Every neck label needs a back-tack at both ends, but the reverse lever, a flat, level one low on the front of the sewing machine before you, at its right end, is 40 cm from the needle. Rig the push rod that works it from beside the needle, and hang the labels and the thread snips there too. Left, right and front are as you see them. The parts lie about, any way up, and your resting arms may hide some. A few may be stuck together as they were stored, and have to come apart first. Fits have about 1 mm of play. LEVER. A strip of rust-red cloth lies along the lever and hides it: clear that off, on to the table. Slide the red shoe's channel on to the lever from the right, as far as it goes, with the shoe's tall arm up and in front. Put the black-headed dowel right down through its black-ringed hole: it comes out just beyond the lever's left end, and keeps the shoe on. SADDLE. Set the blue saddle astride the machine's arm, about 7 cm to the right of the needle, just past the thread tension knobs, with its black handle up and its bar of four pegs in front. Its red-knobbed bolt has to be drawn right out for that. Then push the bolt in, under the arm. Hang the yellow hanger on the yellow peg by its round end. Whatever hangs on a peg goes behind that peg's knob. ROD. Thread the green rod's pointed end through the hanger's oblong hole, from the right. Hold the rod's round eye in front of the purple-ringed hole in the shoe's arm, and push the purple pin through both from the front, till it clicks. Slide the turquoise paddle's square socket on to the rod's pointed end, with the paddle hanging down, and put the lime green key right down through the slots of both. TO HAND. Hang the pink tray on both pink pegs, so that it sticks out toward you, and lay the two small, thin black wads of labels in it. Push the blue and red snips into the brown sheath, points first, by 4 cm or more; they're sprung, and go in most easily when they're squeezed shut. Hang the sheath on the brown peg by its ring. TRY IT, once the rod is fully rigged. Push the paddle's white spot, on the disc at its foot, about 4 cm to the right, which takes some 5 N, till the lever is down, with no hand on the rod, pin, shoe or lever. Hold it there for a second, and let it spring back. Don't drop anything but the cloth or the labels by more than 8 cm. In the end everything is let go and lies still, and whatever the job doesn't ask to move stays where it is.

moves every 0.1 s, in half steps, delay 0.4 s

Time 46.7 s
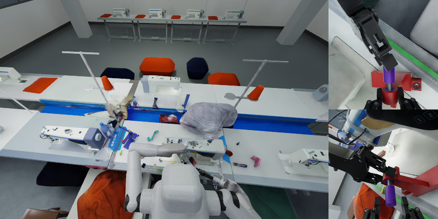C550 R562776316418525552547582534037e625719214 L555777328541591497420534451026e450708330

R494502503
R496502502
R496502502
R494502505
R494502505
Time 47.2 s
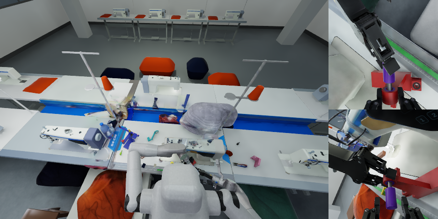C550 R560776317418525552547582534037e625720215 L555777328541591497420534451026e450708330

R494502503
hold
R498500500500498500472
R500500502500498500472
R500500500500500500482
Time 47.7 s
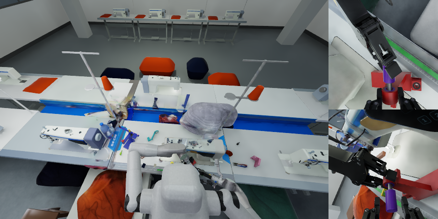C550 R559776318418525552547582534037e625721215 L555777328541591497420534451026e450708330

R500502500500500500490
R500500500500500500490
R500500500500500500490
hold
hold
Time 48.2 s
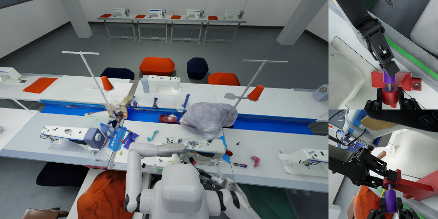C550 R559776318418525551546582534019e625721216 L555777328541591497420534451026e450708330

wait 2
R505500493
R507500489
R507502491
R507502491 L498502504
R509502491 L497502506
R509502491 L495502511
R509502491 L493502513
R509504489 L494502515
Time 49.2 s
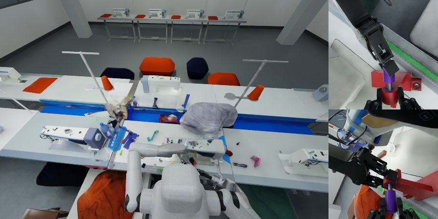C550 R559776317418525551546582535019e625720215 L556777326542591496420535451026e450708330

R507504489 L492502519
R507506491 L492504521502496502490
R507506491 L490504523504494502490
R509506489 L491504525504494504490
R509506489 L489504525504494504490
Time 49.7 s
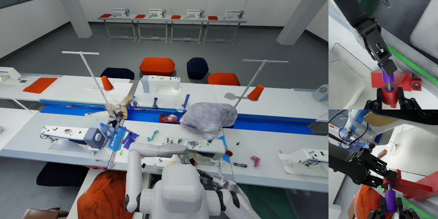C550 R561776315418524551546582535019e624719214 L557777325542590494419535452026e451708330

R507506491 L487504528504494504490
R507506491 L487504530504492504490
R507506491 L487506530504492504490
R509506491 L487504530502494504490
R509506491 L487504530502494504490
